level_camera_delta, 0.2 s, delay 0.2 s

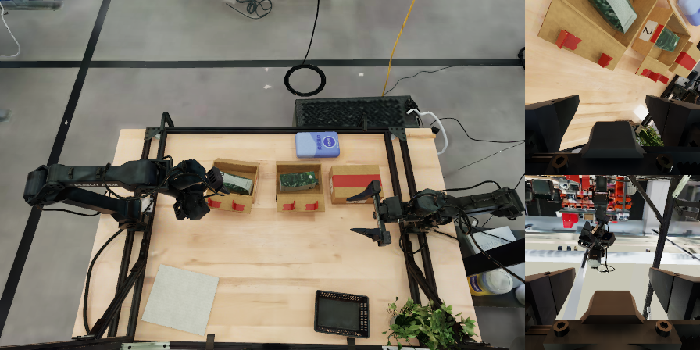R 236 864 267, -100 -1 -5, 5 5 -100, 80. L -153 875 316, 59 81 2, 72 -54 43, 80. Camera 1059, -2 91 41, 100 2 0

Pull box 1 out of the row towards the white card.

R500500500 L526534547518540549500
